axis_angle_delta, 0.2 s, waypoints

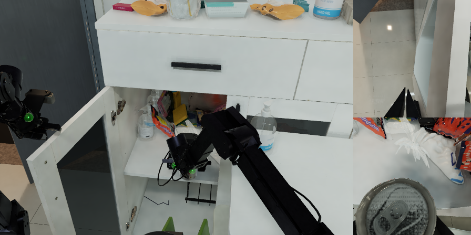R 530 -21 -182, 77 -3 -64, -2 -100 2, 66. L 285 354 92, 49 -7 -87, -13 -99 1, 3. Camera -338 -70 609, 82 9 -56, 11 -99 0

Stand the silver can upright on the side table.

right position: 0.9 0.2 1.7; rotation: 0.33 -0.92 -0.22 3.3; gripper: 2.5
left position: 0.0 0.0 0.0; rotation: 0.54 -0.58 0.62 0.6; gripper: 0.2
